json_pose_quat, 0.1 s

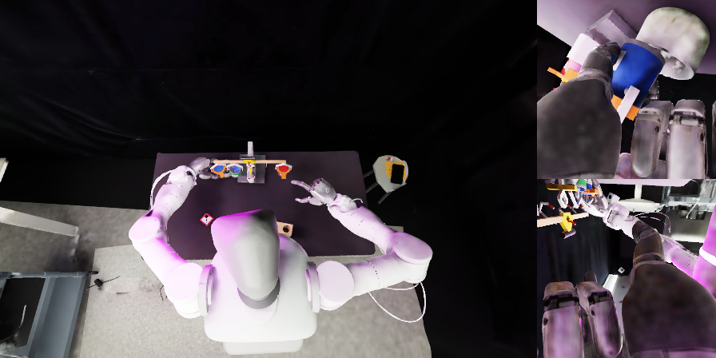R 384 -169 242, 27 81 -52, -67 -22 -71, 77, tips -52 -56 196, -50 -150 200, -24 -81 96, -2 -80 90, 17 -88 80. L 554 217 79, -3 -64 -77, 100 -4 -1, 46, tips -46 70 188, -47 134 195, -24 86 93, -4 87 86, 15 92 76. Camera 41 -14 1267, 36 -2 -93, -3 -100 2
{"right": {"position": [0.384, -0.169, 0.242], "rotation": [0.488, -0.779, 0.388, 0.066], "gripper": 0.077, "thumb": [-0.052, -0.056, 0.196], "index": [-0.050, -0.150, 0.200], "middle": [-0.024, -0.081, 0.096], "ring": [-0.002, -0.080, 0.090], "little": [0.017, -0.088, 0.080]}, "left": {"position": [0.554, 0.217, 0.079], "rotation": [0.232, 0.679, 0.652, -0.246], "gripper": 0.046, "thumb": [-0.046, 0.070, 0.188], "index": [-0.047, 0.134, 0.195], "middle": [-0.024, 0.086, 0.093], "ring": [-0.004, 0.087, 0.086], "little": [0.015, 0.092, 0.076]}}

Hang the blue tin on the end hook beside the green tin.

{"right": {"gripper": 0.079, "index": [-0.050, -0.149, 0.200]}, "left": {"rotation": [0.233, 0.679, 0.651, -0.246], "gripper": 0.002}}
